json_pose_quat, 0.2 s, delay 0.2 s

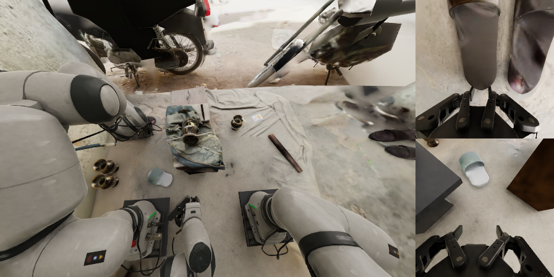R 30 100 87, 33 23 -91, 64 -77 4, 89. L 548 376 25, 2 -10 -99, 100 -3 2, 40. Camera 97 5 864, 40 -7 -91, -7 -100 5
{"right": {"position": [0.030, 0.100, 0.087], "rotation": [0.054, -0.918, -0.338, -0.200], "gripper": 0.089}, "left": {"position": [0.548, 0.376, 0.025], "rotation": [0.044, 0.716, 0.696, -0.027], "gripper": 0.040}}

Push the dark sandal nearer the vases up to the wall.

{"left": {"position": [0.543, 0.377, 0.024], "rotation": [0.037, 0.728, 0.683, -0.040]}}
